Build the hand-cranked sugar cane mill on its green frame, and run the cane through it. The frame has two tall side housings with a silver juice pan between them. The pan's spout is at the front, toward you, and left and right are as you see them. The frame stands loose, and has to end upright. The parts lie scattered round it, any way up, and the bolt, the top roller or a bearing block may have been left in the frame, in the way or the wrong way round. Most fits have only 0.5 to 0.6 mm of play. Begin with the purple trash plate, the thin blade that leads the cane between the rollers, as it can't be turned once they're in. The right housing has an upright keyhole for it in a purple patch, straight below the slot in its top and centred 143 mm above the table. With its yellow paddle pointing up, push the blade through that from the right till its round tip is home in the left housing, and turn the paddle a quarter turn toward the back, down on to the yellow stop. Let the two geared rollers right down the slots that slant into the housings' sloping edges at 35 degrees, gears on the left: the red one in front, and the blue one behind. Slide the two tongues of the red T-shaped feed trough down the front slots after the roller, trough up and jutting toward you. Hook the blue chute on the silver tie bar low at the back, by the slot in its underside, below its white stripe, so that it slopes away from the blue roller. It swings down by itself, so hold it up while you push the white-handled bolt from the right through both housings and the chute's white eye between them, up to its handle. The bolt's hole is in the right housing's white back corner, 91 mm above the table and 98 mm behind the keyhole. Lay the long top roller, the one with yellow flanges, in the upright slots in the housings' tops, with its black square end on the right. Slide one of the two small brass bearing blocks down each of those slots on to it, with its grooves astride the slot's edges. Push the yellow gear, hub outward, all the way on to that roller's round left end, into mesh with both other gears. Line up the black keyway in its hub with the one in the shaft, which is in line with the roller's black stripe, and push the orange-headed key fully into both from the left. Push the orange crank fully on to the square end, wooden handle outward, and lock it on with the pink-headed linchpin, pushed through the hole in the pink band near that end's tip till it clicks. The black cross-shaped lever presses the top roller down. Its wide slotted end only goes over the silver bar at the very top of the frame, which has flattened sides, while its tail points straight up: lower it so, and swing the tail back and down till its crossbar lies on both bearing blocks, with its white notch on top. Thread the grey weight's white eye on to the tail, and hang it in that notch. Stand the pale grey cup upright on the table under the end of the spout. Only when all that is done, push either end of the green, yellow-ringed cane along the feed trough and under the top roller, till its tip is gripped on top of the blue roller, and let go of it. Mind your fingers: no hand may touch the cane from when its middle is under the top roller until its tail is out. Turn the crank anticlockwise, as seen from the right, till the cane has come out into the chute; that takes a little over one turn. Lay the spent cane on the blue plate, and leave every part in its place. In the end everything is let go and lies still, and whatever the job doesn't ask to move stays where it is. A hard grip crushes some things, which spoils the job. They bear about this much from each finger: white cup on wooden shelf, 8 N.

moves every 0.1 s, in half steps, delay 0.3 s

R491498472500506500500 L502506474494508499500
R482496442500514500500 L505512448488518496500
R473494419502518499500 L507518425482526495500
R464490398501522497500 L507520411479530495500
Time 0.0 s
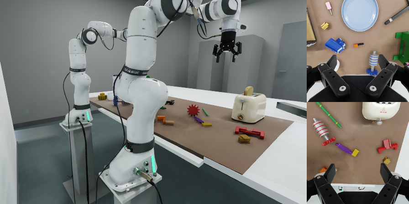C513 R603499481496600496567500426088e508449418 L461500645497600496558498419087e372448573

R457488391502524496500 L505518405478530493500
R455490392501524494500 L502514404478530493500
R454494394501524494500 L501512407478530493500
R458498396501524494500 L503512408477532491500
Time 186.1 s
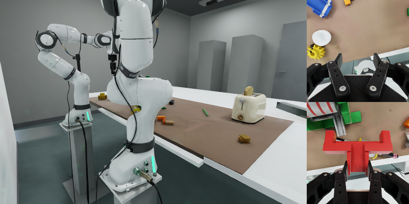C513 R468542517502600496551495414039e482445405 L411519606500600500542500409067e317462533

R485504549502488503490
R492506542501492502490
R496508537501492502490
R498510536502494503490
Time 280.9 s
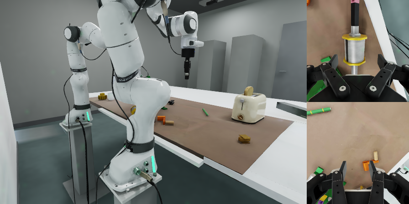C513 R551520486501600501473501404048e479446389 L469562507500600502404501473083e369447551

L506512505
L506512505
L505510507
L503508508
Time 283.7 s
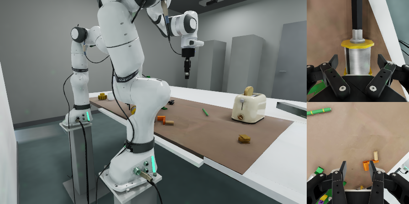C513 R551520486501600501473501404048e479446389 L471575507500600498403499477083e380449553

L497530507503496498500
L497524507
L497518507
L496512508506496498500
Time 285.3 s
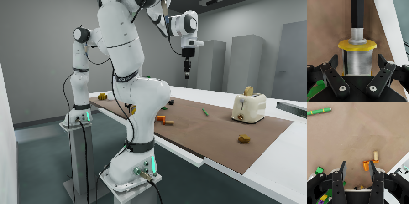C513 R551520486501600501473501404048e479446389 L471580508500600500403500475083e383450554

L500500500500500500460
L499500498500500500460
L499500498500500500460
L499500498500500500460
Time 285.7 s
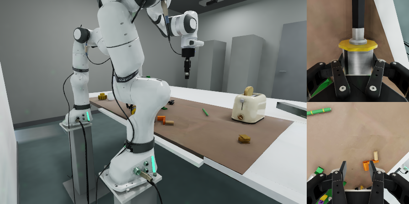C513 R551520486501600501473501404048e479446389 L471580508500600500403500475057e383450554

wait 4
L499484498
L499466498
L499434498
L499400498
L499400498
L502410499
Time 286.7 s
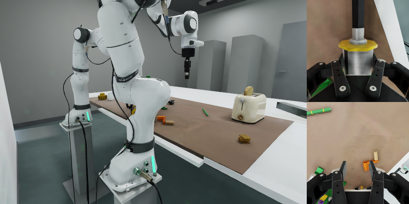C513 R551520486501600501473501404048e479446389 L471580508500600500403500475057e383450554

L497432499
L493450497
L492460496
L492462496
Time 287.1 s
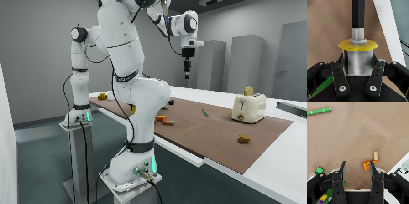C513 R551520486501600501473501404048e479446389 L472574508500600501404500473057e379449553

L495464496
L499468498
L500480500
L502492503
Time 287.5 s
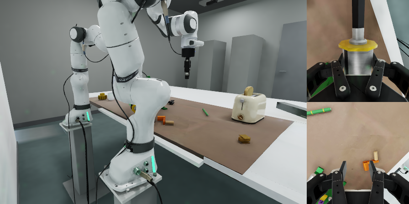C513 R551520486501600501473501404048e479446389 L471571508499600500403499474057e377449553

L502504503
L503510505
L502510503
L502510499
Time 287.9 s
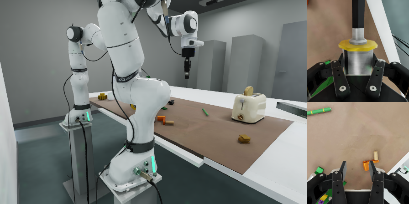C513 R551520486501600501473501404048e479446389 L471567507501600500403501475057e373448552

L499510496
L501508494
L503508493
L504506495
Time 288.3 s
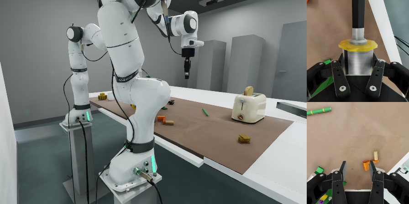C513 R551520486501600501473501404048e479446389 L471567509500600500403501475057e373448552

L505504497
L507500495
L508498497
L508496497
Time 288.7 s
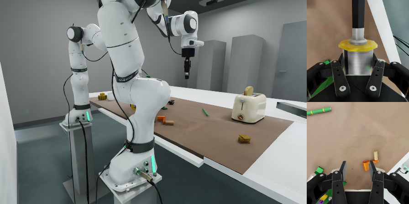C513 R551520486501600501473501404048e479446389 L470568508499600500403499475057e374448552

L506496498
L503498498
hold
hold
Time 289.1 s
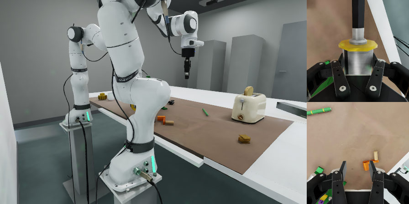C513 R551520486501600501473501404048e479446389 L471568508500600500403500475057e374448552

hold
L477462516499498503490
L455424531497496507490
L434386548495494511490
L420358567500494510490
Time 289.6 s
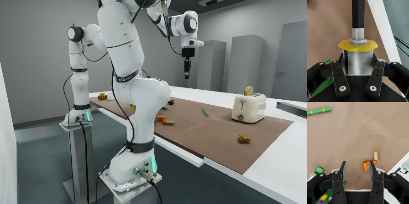C513 R551520486501600501473501404048e479446389 L471568507500600499403500475057e373448552

L433382558502496503490
L429382559501496504490
L424384555498494508490
L420378564494492516490
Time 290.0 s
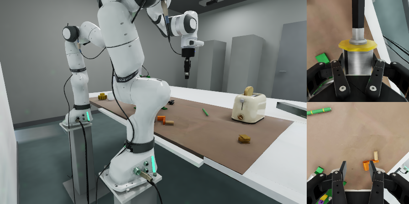C513 R551520486501600501473501404048e479446389 L465556512493600495404492472057e364447550

L424364569492490517490
L435354571489488520490
L441352570488488521490
L453354573484486526490
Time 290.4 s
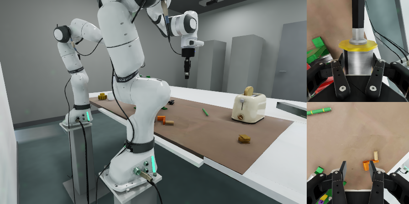C513 R551520486501600501473501404048e479446389 L457540520488599494406486469057e351447548

L466358577483484529490
L493368582479482534490
L519378584477480537490
L553412573477480540490
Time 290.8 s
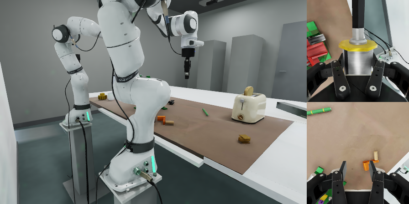C513 R551520486501600501473501404048e479446389 L450520530478597488411475463057e347447550

L578442560477482540490
L590466550479482541490
L596486534483482539490
L596494526485482535490
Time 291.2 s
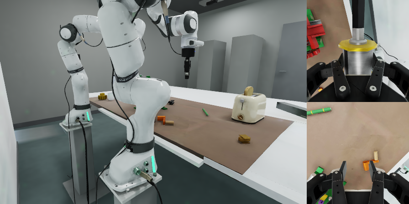C513 R551520486501600501473501404048e479446389 L449504542468592479417462458057e354446553

L595498522485484532490
L565492514490488524490
L563498510493488522490
L562504506495488521490
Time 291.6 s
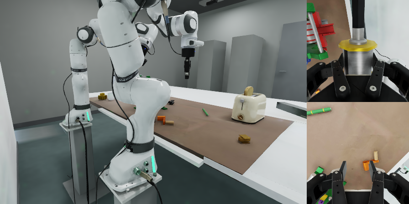C513 R551520486501600501473501404048e479446389 L463502550456584469427446457057e377448563

L570510503493488522490
L554508497494492519490
L557520495494492519490
L558528492495494518490
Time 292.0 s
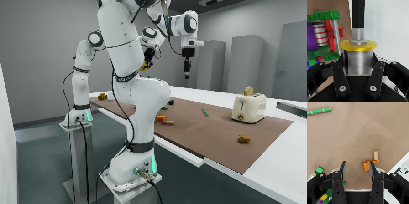C513 R551520486501600501473501404048e479446389 L475505553451579463434439457057e393455570

L553526488497494517490
L540532487499494516490
L524534486500496514490
L511532488502496513490
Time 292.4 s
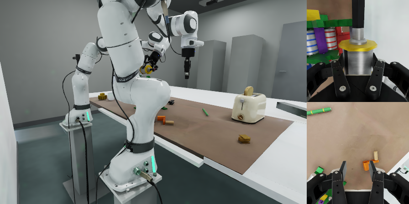C513 R551520486501600501473501404048e479446389 L485511555449575458439434457057e406464575

L501518487502498511490
L495512486504498509490
L494510487505498507490
L493512486505498507490
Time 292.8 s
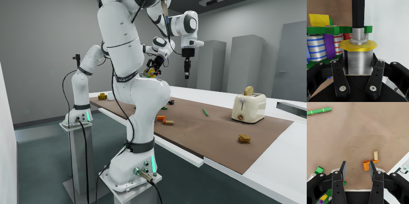C513 R551520486501600501473501404048e479446389 L491518555447572456442431458057e414471577

L491516487505498507490
L489520488505498507490
L487522487505498507490
L487522487505500507490
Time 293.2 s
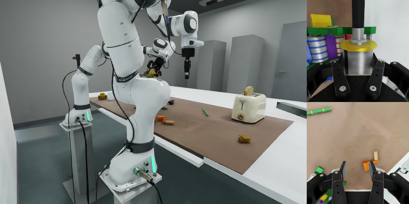C513 R551520486501600501473501404048e479446389 L492520555446571455442430458057e415472577

L486516490505500507490
L484510491505500507490
L484504491505500507490
L485502493505500504490
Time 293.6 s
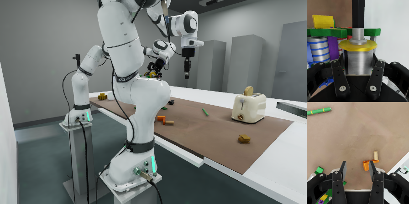C513 R551520486501600501473501404048e479446389 L492523554446571455443430457057e415472577

L485502493505500504490
L484502494505500504490
L484500494505500504490
L485498496505500504490
L489496498505500504490
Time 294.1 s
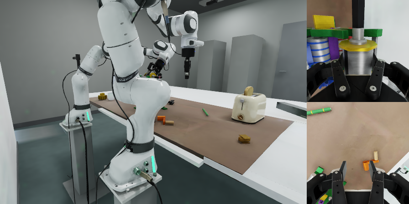C513 R551520486501600501473501404048e479446389 L492524554446571455443430457057e415472577

L491494501
L494496502
L495498503
L497500502
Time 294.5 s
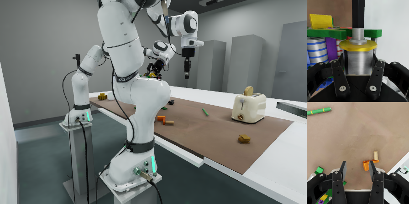C513 R551520486501600501473501404048e479446389 L491524553445570455445429457057e414472577

hold
hold
hold
hold
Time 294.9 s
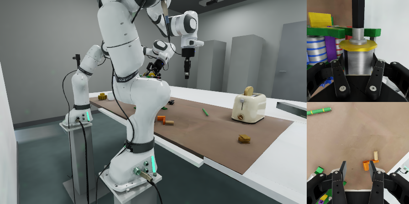C513 R551520486501600501473501404048e479446389 L490524553445571456445429456057e414471576

hold
L501506502
L501514502
L501520502
L503526501
L506530501
L508532502
L509534503
L507536503
L505538504
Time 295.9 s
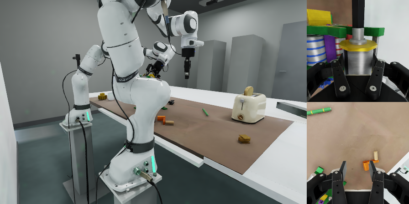C513 R551520486501600501473501404048e479446389 L489526553443570457446429455057e414471576

L505536504
L502536503
L501538502
L500540500496502498490
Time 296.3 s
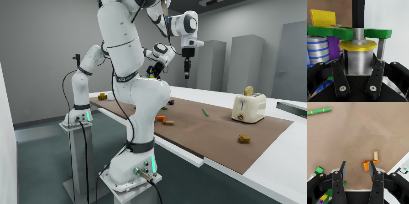C513 R551520486501600501473501404048e479446389 L490529553444571457446429454057e414471576

L500540500496502498490
L500540500496502498490
L500544500496502498490
L500550500496502498490
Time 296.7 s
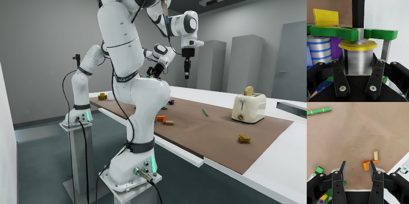C513 R551520486501600501473501404048e479446389 L490531553444571457446430453057e414471576

L500552500496502498490
L500558500496502498490
L500500500500500500490
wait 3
L500504500
L501510502
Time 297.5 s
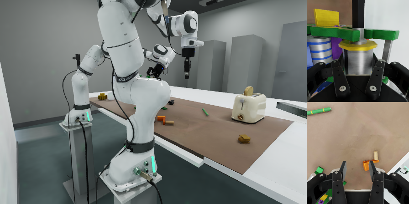C513 R551520486501600501473501404048e479446389 L490532553444571457446430453057e414471576

L501512502499500498490
L503518501
L503524501496500498490
L504528502
L504532502
L504538502495500496490
L500500500500500500490
L500500500
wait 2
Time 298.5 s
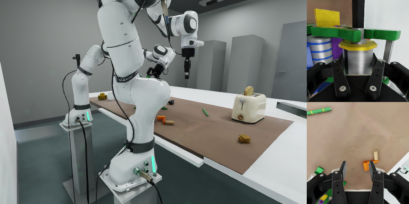C513 R551520486501600501473501404048e479446389 L490533553444571457446430453057e413471576

hold
L503508501
L503514501
L506520501
L506526501
L507530503
L508534502
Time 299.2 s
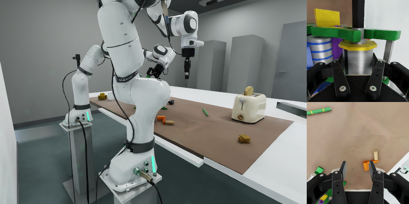C513 R551520486501600501473501404048e479446389 L490533553444571457446430453057e413471576

L509540503
L509544503
L509544503
L509542503
L509542503
L509542503
L509540503
L509536503
L509530503
L509524503
L509520503
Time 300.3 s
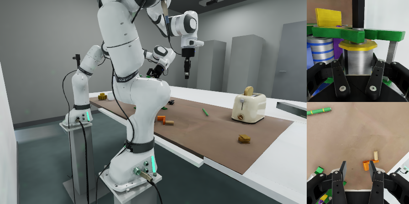C513 R551520486501600501473501404048e479446389 L490535553444571457446430453057e414471577

L509520503
L509520503
L509518503
L509518503
L509518503
L511522502
L511526502
L511532502
L511536502
L511536502
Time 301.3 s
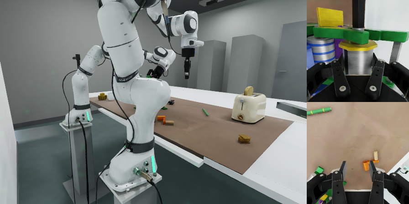C513 R551520486501600501473501404048e479446389 L490536553444571457447429453057e414472577

L511536502
L511534502
L511534502
L511534502
L511534502
L511532502
L511532502
L512538504
L514542503
L514548503
L515552504
L515552504
L515552504
L515550504
L515550504
L515548504
L515548504
L514542503
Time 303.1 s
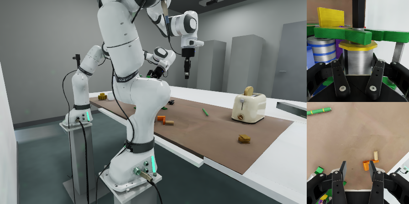C513 R551520486501600501473501404048e479446389 L490537553443570457447429454057e414472577

L515530504
L515528504
L515528504
L514520503
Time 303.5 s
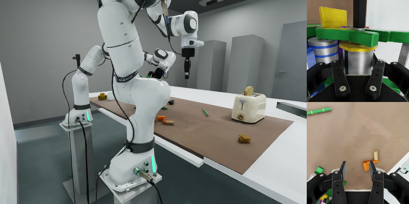C513 R551520486501600501473501404048e479446389 L490540553443570457447429454057e415472577

L512512504
L512512504501498497514
L512512504501498497510
L512512504501498497510
L512510504501498497505
L508504502
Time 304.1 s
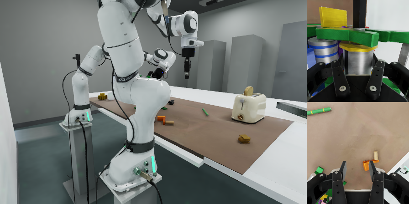C513 R551520486501600501473501404048e479446389 L490540553443570457447429454059e415472577

L508502502
L508502502
L508502502
L508502502
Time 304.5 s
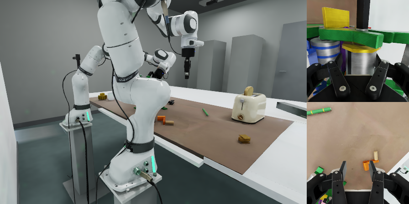C513 R551520486501600501473501404048e479446389 L491541554443570457447429454067e415473578

L508502502
L508502502
R510506472501496502520 L517490508
R519512443501494502520 L526480516
R528518418501490502519 L534470521
R521514425501490502507 L530474518
R521514418502488499500 L530466530503498501500
R522514415501488497500 L530458540504498499500
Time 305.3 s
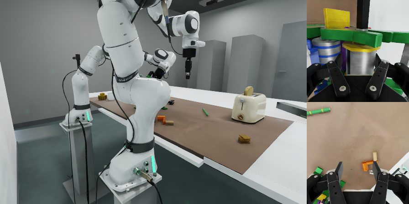C513 R552521483499600501474501403065e479446388 L492540554444571457446430454067e415473578

R526516404501486497500 L531450549506496498500
R522514422501490497500 L522454539
R522516419502488496500 L502454549509494499500
R524516418502488496500 L488456560514492495500
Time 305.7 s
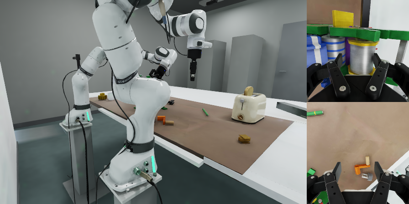C513 R556523472498600502478501402068e477448384 L496536558447573457445432452067e418476579

R529520408501486494500 L474452571517488493500
R524516425501490494500 L471454556515490494500
R526518424501490494500 L460452559519488492500
R529518422501488494500 L450456558520486491500
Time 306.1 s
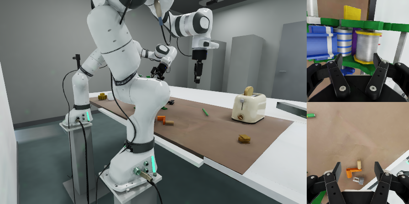C513 R559525463497600503483502402068e474449379 L499532565450576458445435448067e419479581

R534522411499486496500 L443460566524484489500
R526518429501490497500 L445466550519488492500
R531520428502490496500 L439468552520488491500
R534522426501488494500 L435470554520488491500
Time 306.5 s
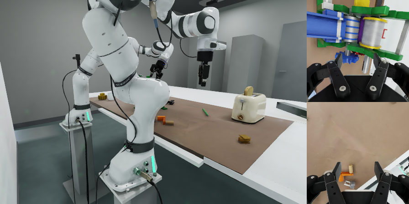C513 R563527452497600503487503401068e472451376 L498528576457581460446442439067e414473582

R539528415500486493500 L433472561524486489500
R530522431499490496500 L438476547519488492500
R532526434499490496500 L434476548518488490500
R538528432498490494500 L430478550519486489500
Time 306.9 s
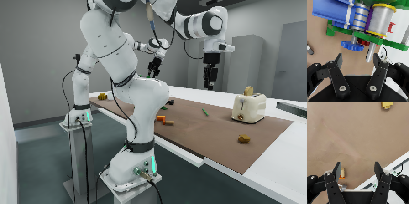C513 R568531440497600504493503400068e470452374 L494524587467588466449453428067e403464581

R547536424498488494500 L427480560521484488500
R537530438498490497500 L433482544518488490500
R544538441498490497500 L428482544518488490500
R554544444495490496500 L425486547519486489500
